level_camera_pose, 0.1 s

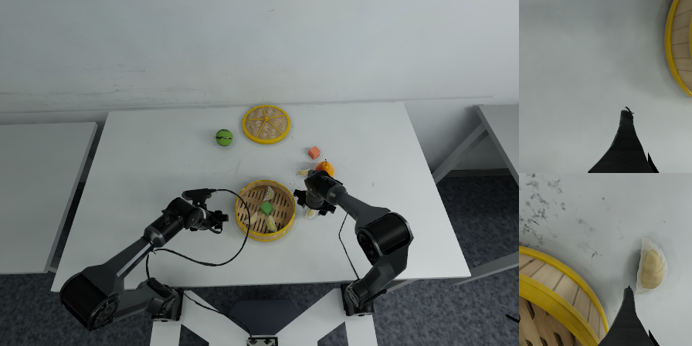R 172 937 418, 6 99 8, 88 -1 -47, 54. L -167 865 338, 16 96 25, 99 -17 2, 53. Camera 996, -1 86 52, 100 2 0
R543734354506599508588499453054 L458716335516596525599483502053

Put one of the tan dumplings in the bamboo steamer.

R543736355506599508588499453054 L458716335516596525599483502054
